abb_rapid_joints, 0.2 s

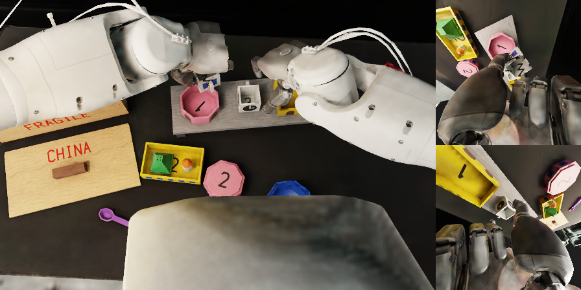R joints 92 -32 -12 86 -91 21 -25, 510 -48 102, 0 0 -100, -99 -15 0, 67, tips -63 -52 202, -62 -132 203, -28 -75 100, -8 -78 93, 10 -86 82. L joints 110 -33 -33 84 -119 3 14, 524 86 143, 28 14 -95, 57 -82 4, 43, tips -50 70 197, -50 125 198, -26 77 97, -6 79 93, 13 86 84. Camera 175 37 783, 30 2 -96, 6 -100 0
T_ROB_R: MoveAbsJ [91.8,-31.7,-12.5,86.0,-91.0,20.8,-24.8], vmax, fine, tool0;
T_ROB_R: g_MoveTo 66.9;
T_ROB_R: Set_thumb [-62.9,-51.6,202.4];
T_ROB_R: Set_index [-62.3,-132.4,202.7];
T_ROB_R: Set_middle [-28.3,-74.8,99.6];
T_ROB_R: Set_ring [-8.3,-77.8,93.4];
T_ROB_R: Set_little [9.9,-85.7,81.7];
T_ROB_L: MoveAbsJ [110.1,-33.1,-32.6,84.1,-119.2,2.7,14.2], vmax, fine, tool0;
T_ROB_L: g_MoveTo 43.4;
T_ROB_L: Set_thumb [-49.8,70.4,197.0];
T_ROB_L: Set_index [-49.5,125.5,198.0];
T_ROB_L: Set_middle [-26.0,77.3,97.3];
T_ROB_L: Set_ring [-5.5,79.4,93.1];
T_ROB_L: Set_little [13.1,86.4,83.9];

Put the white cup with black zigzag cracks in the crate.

T_ROB_R: MoveAbsJ [90.2,-25.1,-12.0,82.4,-89.8,20.9,-28.0], vmax, fine, tool0;
T_ROB_R: g_MoveTo 68.1;
T_ROB_L: MoveAbsJ [112.7,-40.8,-34.0,87.7,-116.2,5.7,10.5], vmax, fine, tool0;
T_ROB_L: g_MoveTo 0.0;
